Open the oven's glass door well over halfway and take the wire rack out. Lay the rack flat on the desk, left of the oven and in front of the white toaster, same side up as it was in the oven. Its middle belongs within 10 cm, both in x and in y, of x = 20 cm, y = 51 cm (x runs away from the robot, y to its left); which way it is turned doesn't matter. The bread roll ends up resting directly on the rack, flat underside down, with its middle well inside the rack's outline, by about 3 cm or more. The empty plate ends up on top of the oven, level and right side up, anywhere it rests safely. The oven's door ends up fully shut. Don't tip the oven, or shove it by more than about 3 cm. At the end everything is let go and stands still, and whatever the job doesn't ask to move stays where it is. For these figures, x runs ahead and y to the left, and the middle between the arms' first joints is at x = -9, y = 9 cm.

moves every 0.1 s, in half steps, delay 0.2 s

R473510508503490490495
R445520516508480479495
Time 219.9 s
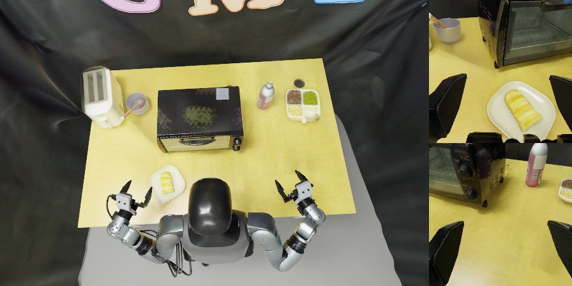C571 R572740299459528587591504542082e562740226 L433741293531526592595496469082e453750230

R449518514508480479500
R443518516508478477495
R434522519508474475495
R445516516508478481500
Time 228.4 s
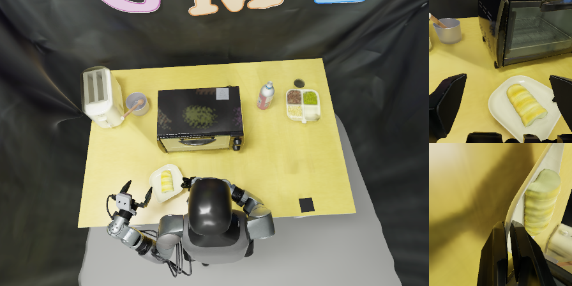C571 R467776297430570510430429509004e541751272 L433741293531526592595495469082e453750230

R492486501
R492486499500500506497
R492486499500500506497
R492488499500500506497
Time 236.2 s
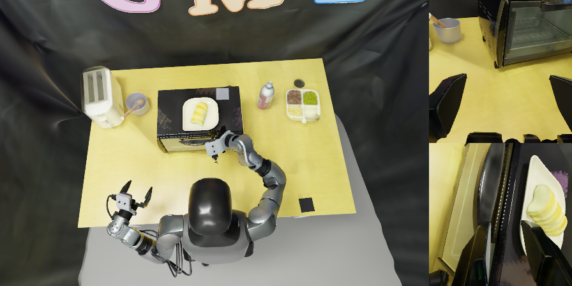C571 R498730336435565540481435574029e558725294 L433741293531526592595495469082e453750230

R485500487493504508500
R483500487493504508500
R481498485493506510500
R481498487491506511500
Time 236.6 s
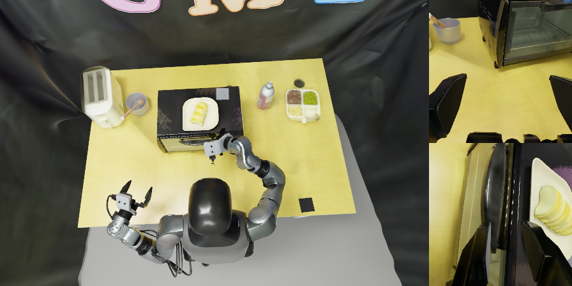C571 R497731334435565539489441580029e557726294 L433741293531526592595495469082e453750230

R483500487491506509500
R487500489493504508500
R490498493
R490496495
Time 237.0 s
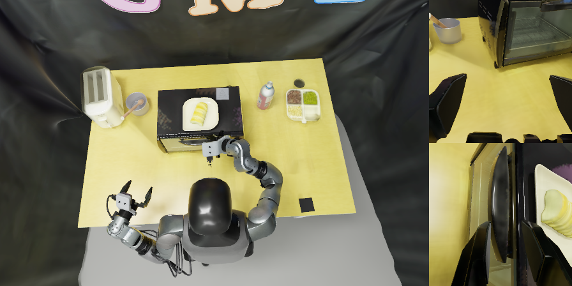C571 R495732332433564537496446584029e555727294 L433741293531526592595495469082e453750230

R490496497
R490496497
R490496497
R494496498
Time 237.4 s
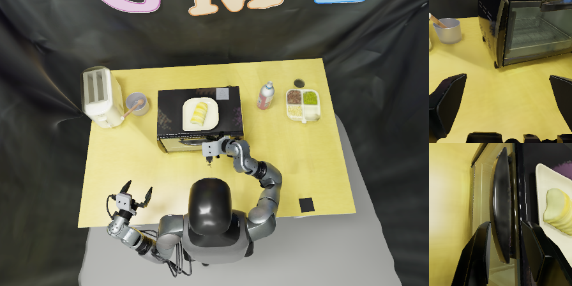C571 R495732331433564537497448585029e555727294 L433741293531526592595495469082e453750230

R496498498
hold
hold
hold
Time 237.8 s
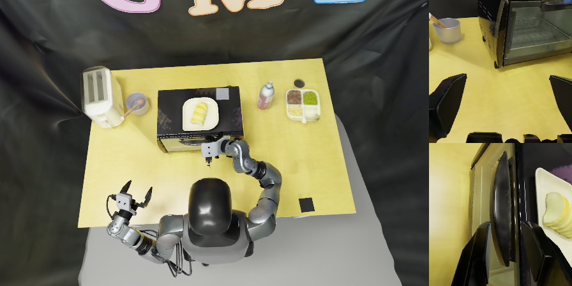C571 R494732331432563537497447584029e555727294 L433741293531526592595495469082e453750230

hold
R502512504
R502526506
R505536510
R505538510500498500500
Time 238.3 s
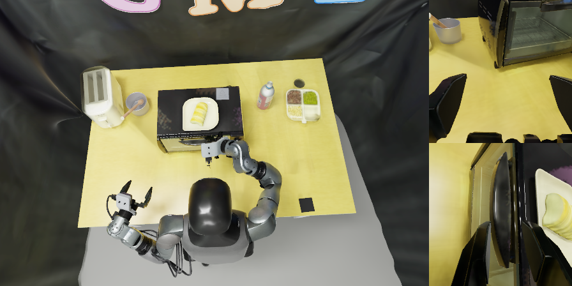C571 R494733331432563537496446584029e555728294 L433741293531526592595495469082e453750230

R505524508
R502512504
hold
R502502500
